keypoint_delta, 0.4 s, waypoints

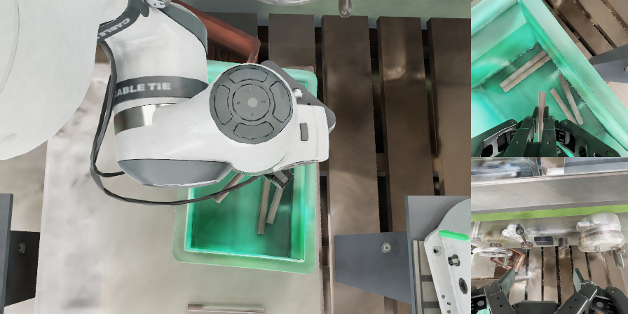R 486 342 345, -2 87 49, 100 4 -4, 89. L 67 720 130, 10 99 5, 74 -4 -68, 12. Camera 809, 5 98 18, 100 -5 0

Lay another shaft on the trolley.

L458407524498500504511501483
